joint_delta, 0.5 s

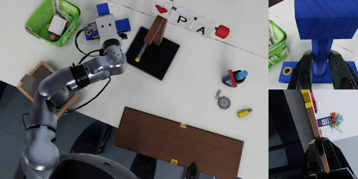R joints 37 -57 33 1 -51 12 -70, 124 -240 8, 98 20 -2, 2 1 100, 7. L joints -66 35 -57 17 -85 5 82, 432 179 109, 76 55 -36, 58 -81 0, 20. Camera 133 -37 833, 18 7 -98, 37 -93 0

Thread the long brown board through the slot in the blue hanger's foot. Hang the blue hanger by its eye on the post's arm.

R467461466678587345402493 L589675483218513519408480
